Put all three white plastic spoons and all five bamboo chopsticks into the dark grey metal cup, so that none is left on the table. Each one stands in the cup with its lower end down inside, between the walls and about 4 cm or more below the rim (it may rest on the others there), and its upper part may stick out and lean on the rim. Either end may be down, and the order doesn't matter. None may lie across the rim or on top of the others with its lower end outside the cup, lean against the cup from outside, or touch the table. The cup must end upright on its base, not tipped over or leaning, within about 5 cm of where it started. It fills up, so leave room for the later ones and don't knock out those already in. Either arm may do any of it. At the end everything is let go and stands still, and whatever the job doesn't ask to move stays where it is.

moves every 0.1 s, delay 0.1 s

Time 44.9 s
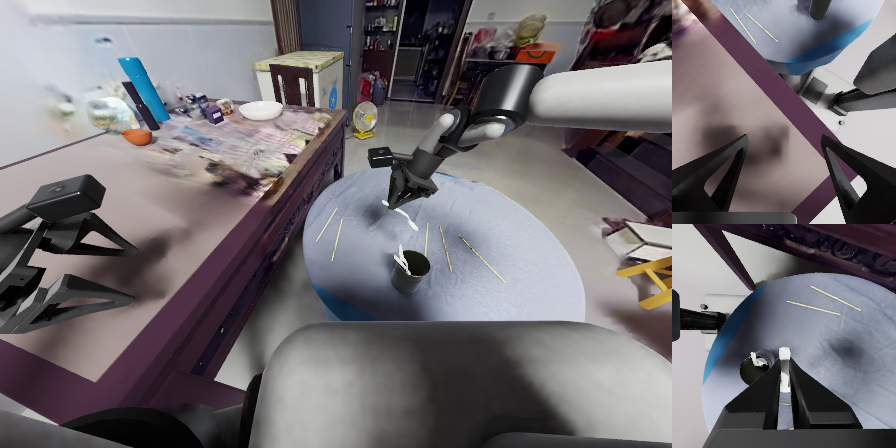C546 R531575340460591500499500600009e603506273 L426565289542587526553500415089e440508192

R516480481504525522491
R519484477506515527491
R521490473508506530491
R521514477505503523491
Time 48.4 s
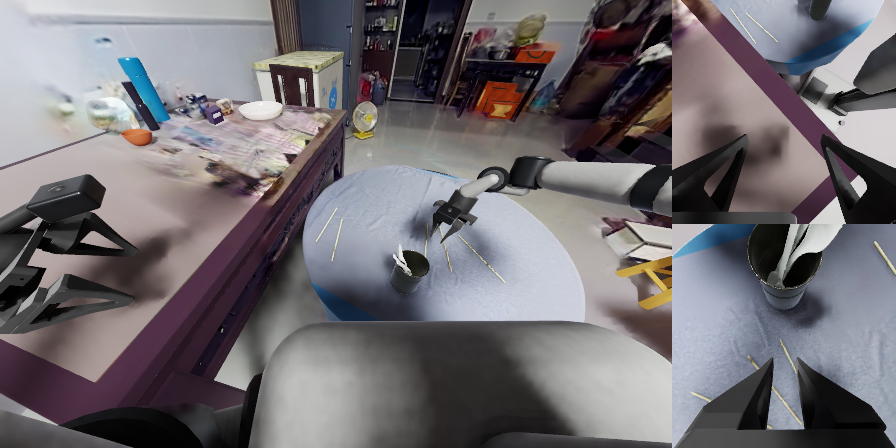C546 R571611344473593475429498570027e609529280 L426565289542587526553500415089e440508192

R505539520511472491500
R501539515509478495500
R499539509507484498500
R498524503503492499500
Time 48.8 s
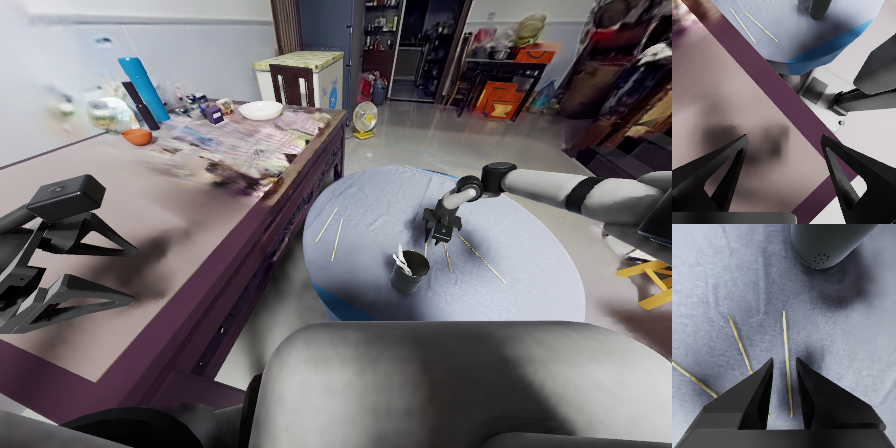C546 R574626352493598483409500541027e604539289 L426565289542587526553500415089e440508192

R498509499
hold
R501497502
R501498501
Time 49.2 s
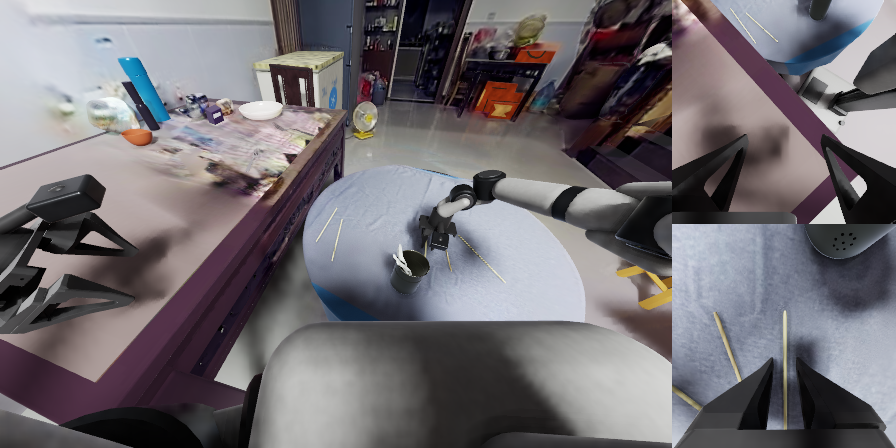C546 R574631351493598484407500536027e603543290 L426565289542587526553500415089e440508192

hold
R500498501
hold
hold
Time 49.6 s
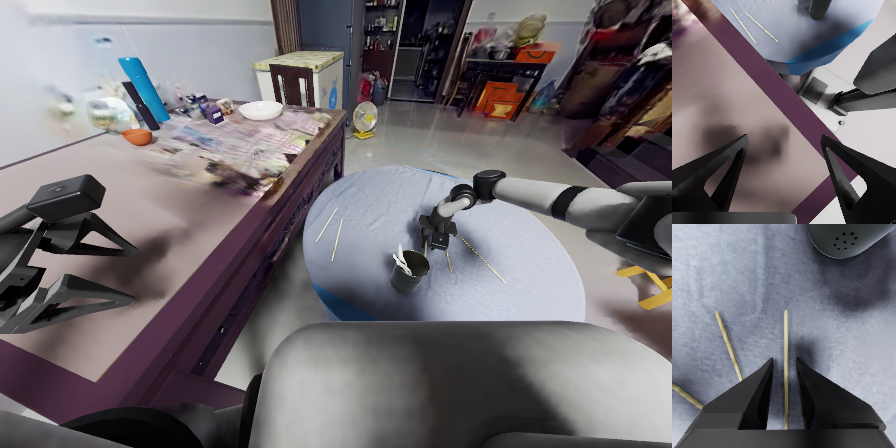C546 R574630351494599484407500536027e603543290 L426565289542587526553500415089e440508192

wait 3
R499502500
R498503500
R499505500500500501500
R499506500
R500507499
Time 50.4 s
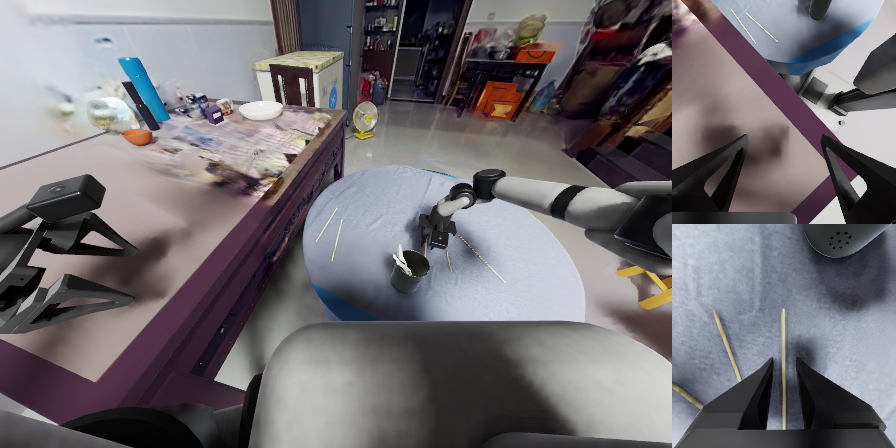C546 R574630352493599484407499537027e603543290 L426565289542587526553500415089e440508192

R500509498
R500507499
R500507499
R500507500
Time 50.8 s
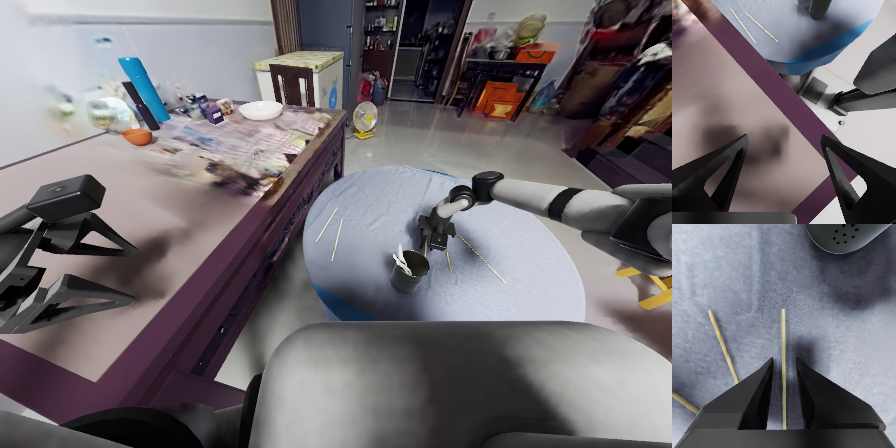C546 R574632352493598484407499537027e602544291 L426565289542587526553500415089e440508192

R500506499
R500507499
R500507499
R500500500
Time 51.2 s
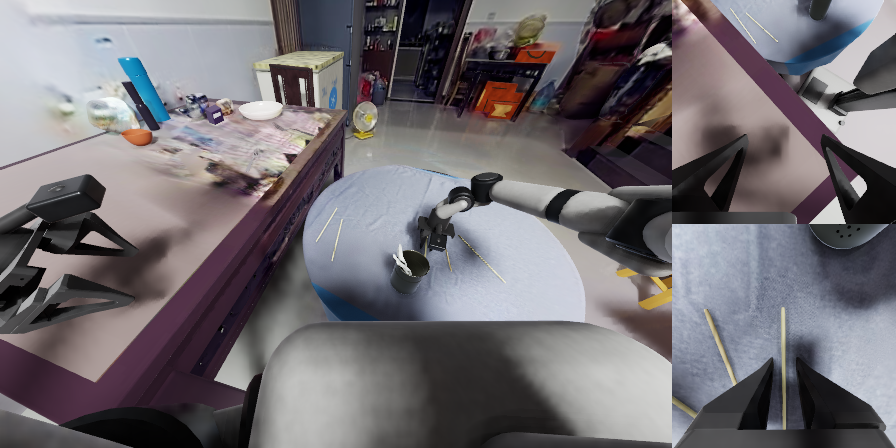C546 R574633352493599484407499537027e602545291 L426565289542587526553500415089e440508192

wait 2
R500502499
R500502499
hold
R500501500500500500472
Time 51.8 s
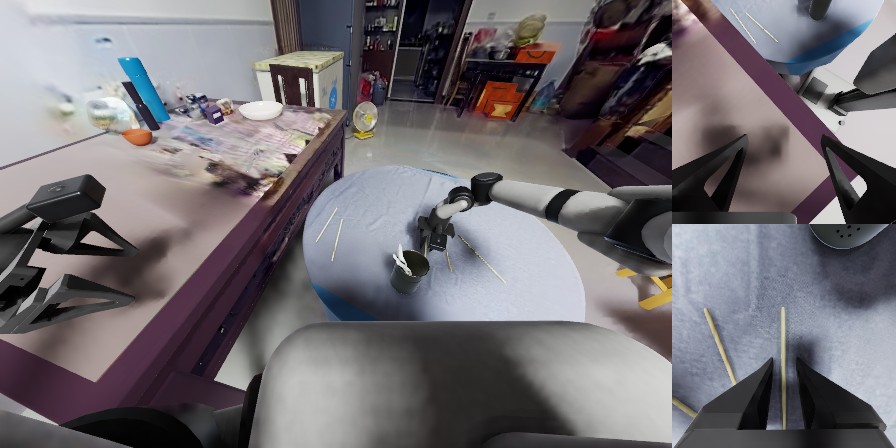C546 R574633352493598484407499536027e602545291 L426565289542587526553500415089e440508192

R500500500500500500472
R499500500500500500485
hold
hold
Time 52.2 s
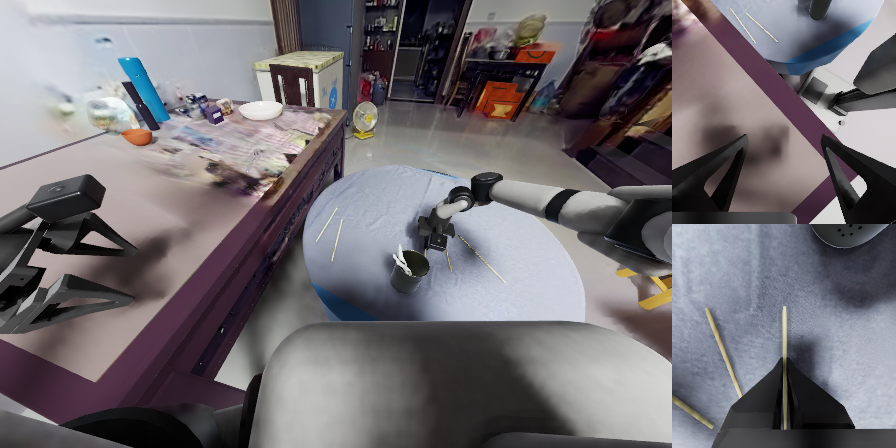C546 R574633352493599484407499537004e602544291 L426565289542587526553500415089e440508192

hold
R499489500
R500478500
R502465501
R505458502
R504473501
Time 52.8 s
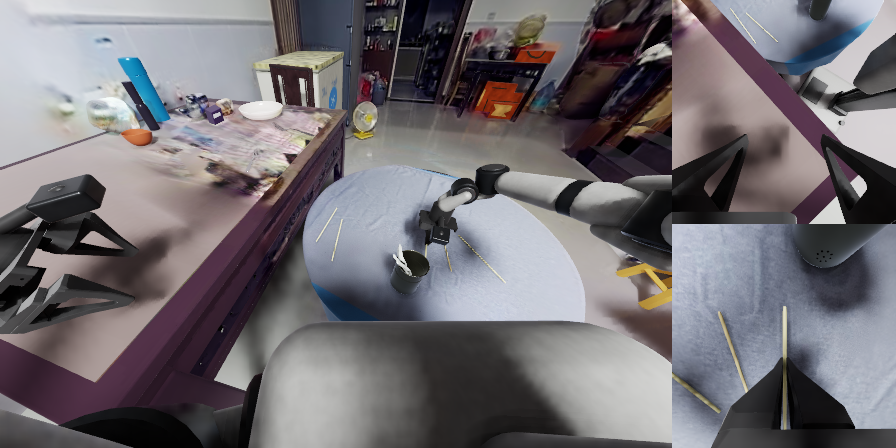C546 R572624352492598484407498536004e603540290 L426565289542587526553500415089e440508192

R504490501
R503502498
R502503497
R502502498
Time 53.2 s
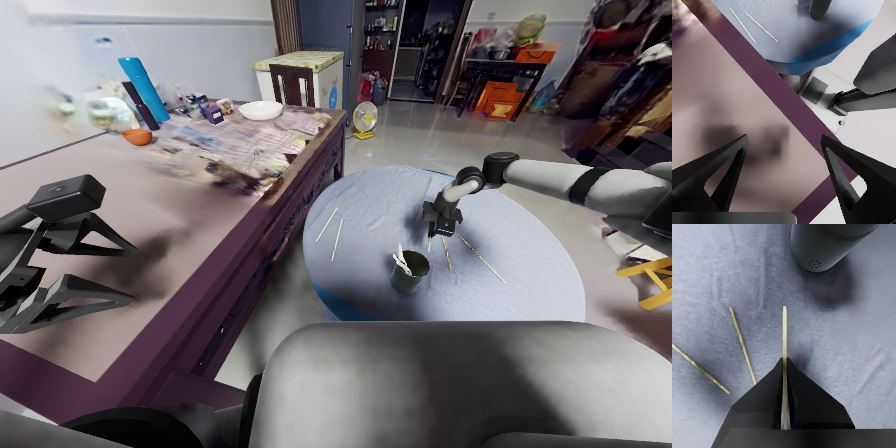C546 R573618353492599485407498536004e604536289 L426565289542587526553500415089e440508192

R502502498
R502502498
R501502499
R500501499
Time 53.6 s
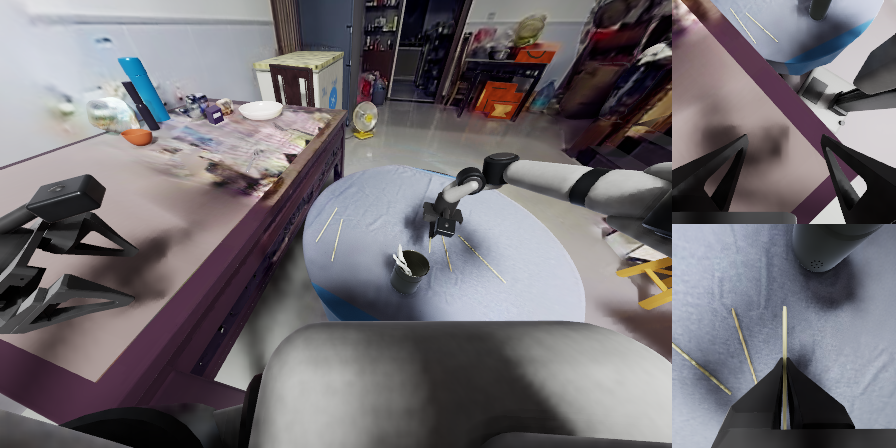C546 R573619353493599485407499536004e604536289 L426565289542587526553500415089e440508192

hold
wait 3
R507488491499506500497
R514477481498512501497
R519463475494521503497
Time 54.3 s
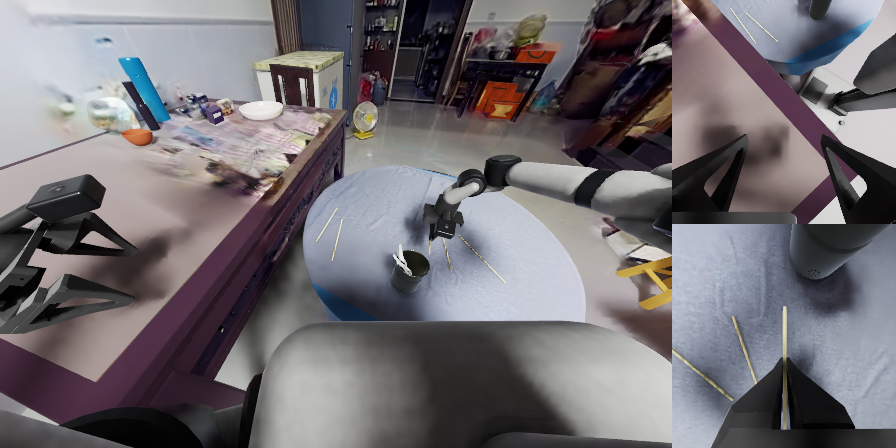C546 R573618349491598482409499541004e605534286 L426565289542587526553500415089e440508192

R518454475491529506497
R508455477489530508497
R501460480489529510497
R494463484490528512497
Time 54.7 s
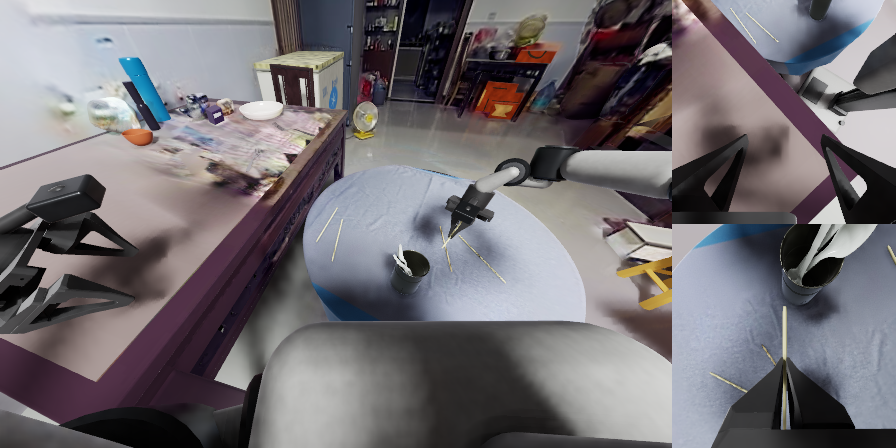C546 R577602339472593476431499573004e611522273 L426565289542587526553500415089e440508192

R490465485491528513497
R488466487493528514497
R485466489494529516497
R482468491496528518497
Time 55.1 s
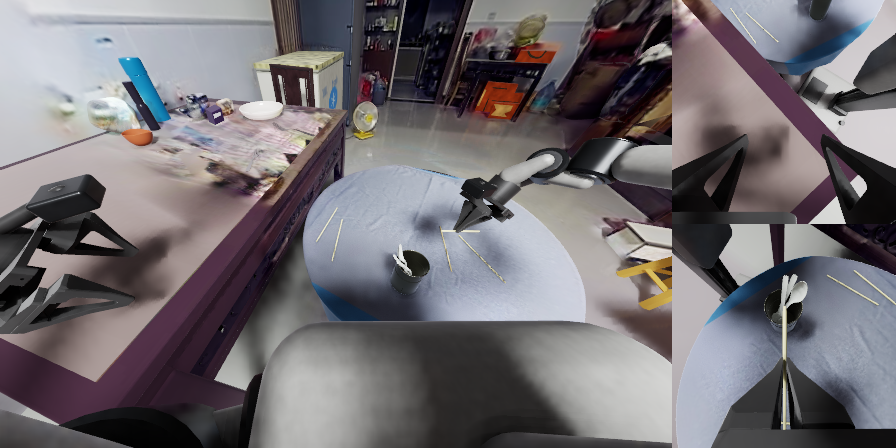C546 R571588333445581480465500594004e613514261 L426565289542587526553500415089e440508192

R481469493498528518497
R478471494500527519497
R477471494501526520497
R473473495503524522497
